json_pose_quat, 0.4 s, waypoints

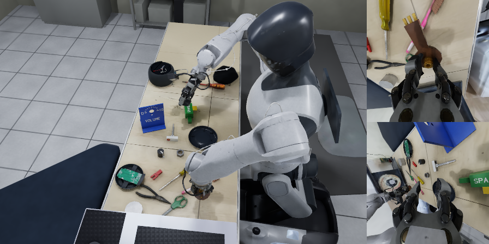R 429 -83 176, 41 57 -71, -16 -72 -67, 40. L 284 318 94, -4 -16 -99, -95 30 -1, 24. Camera 291 835 1122, 9 -64 -76, -99 -15 1
{"right": {"position": [0.429, -0.083, 0.176], "rotation": [0.339, -0.913, 0.151, -0.170], "gripper": 0.040}, "left": {"position": [0.284, 0.318, 0.094], "rotation": [0.061, 0.590, -0.803, 0.053], "gripper": 0.024}}

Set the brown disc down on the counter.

{"left": {"position": [0.271, 0.382, 0.087], "rotation": [0.020, 0.615, -0.788, 0.011], "gripper": 0.000}}
